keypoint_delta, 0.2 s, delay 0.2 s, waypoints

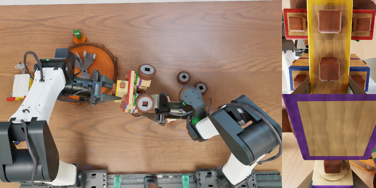R -9 768 209, -99 13 8, 7 -9 99, 31. L -73 693 240, 92 39 -3, 6 -8 99, 31. Camera 887, 0 95 32, 100 0 0

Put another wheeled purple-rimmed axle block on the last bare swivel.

R501502512501487507495505445 L503499498500497469504491531
